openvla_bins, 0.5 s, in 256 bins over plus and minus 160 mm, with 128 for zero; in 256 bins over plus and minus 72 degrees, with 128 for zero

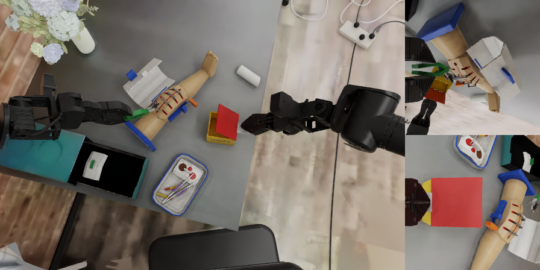R 136 -27 864, -64 13 76, 14 -95 29, 0. L -213 -58 781, 77 0 63, 54 -52 -66, 20. Camera 901, 0 -29 -96

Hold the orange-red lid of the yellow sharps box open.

127 129 132 128 128 128 0 128 128 128 128 128 128 0
